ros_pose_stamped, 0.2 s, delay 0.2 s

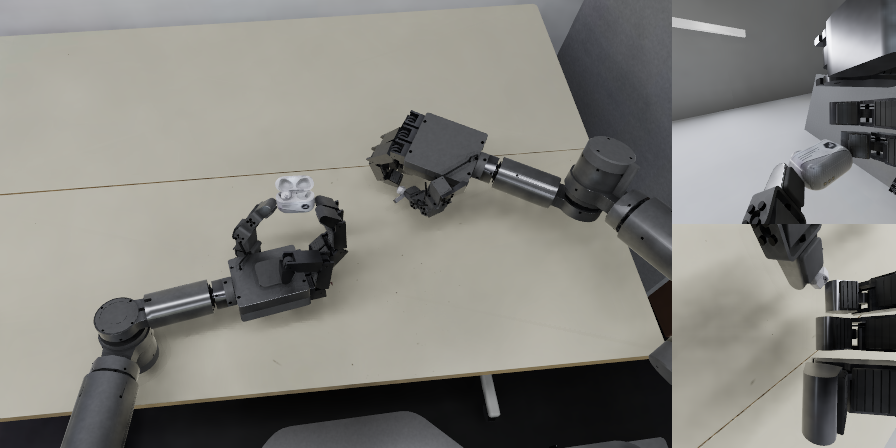R 569 -131 62, 1 25 -97, -88 -45 -13, 9, tips -60 -80 124, -62 -99 123, -33 -102 108, -6 -90 65. L 468 55 194, 56 -7 83, -25 -97 8, 44, tips -57 84 127, -68 144 127, -38 150 126, -11 105 32. Camera 58 47 887, 48 -6 -88, -12 -99 0
right_pose: {position: {x: 0.5692, y: -0.1307, z: 0.0619}, orientation: {x: -0.849, y: 0.513, z: 0.059, w: 0.110}}
right_gripper: {position: 0.0086}
right_thumb: {thumb_x: -0.0602, thumb_y: -0.0798, thumb_z: 0.1244}
right_index: {index_x: -0.0615, index_y: -0.0987, index_z: 0.1230}
right_middle: {middle_x: -0.0331, middle_y: -0.1016, middle_z: 0.1076}
right_ring: {ring_x: -0.0056, ring_y: -0.0903, ring_z: 0.0647}
left_pose: {position: {x: 0.4676, y: 0.0548, z: 0.1944}, orientation: {x: 0.293, y: 0.003, z: 0.947, w: 0.131}}
left_gripper: {position: 0.0437}
left_thumb: {thumb_x: -0.0567, thumb_y: 0.0840, thumb_z: 0.1270}
left_index: {index_x: -0.0684, index_y: 0.1441, index_z: 0.1275}
left_middle: {middle_x: -0.0376, middle_y: 0.1503, middle_z: 0.1263}
left_ring: {ring_x: -0.0111, ring_y: 0.1049, ring_z: 0.0324}

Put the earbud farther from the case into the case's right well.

right_pose: {position: {x: 0.5724, y: -0.1400, z: 0.0659}, orientation: {x: -0.849, y: 0.513, z: 0.060, w: 0.111}}
right_gripper: {position: 0.0072}
right_thumb: {thumb_x: -0.0602, thumb_y: -0.0792, thumb_z: 0.1251}
right_index: {index_x: -0.0617, index_y: -0.0992, index_z: 0.1234}
right_middle: {middle_x: -0.0331, middle_y: -0.1015, middle_z: 0.1075}
right_ring: {ring_x: -0.0056, ring_y: -0.0903, ring_z: 0.0646}
left_pose: {position: {x: 0.4676, y: 0.0547, z: 0.1945}, orientation: {x: 0.293, y: 0.003, z: 0.947, w: 0.131}}
left_gripper: {position: 0.0425}
left_thumb: {thumb_x: -0.0566, thumb_y: 0.0838, thumb_z: 0.1272}
left_index: {index_x: -0.0686, index_y: 0.1446, index_z: 0.1276}
left_middle: {middle_x: -0.0374, middle_y: 0.1499, middle_z: 0.1261}
left_ring: {ring_x: -0.0112, ring_y: 0.1049, ring_z: 0.0323}
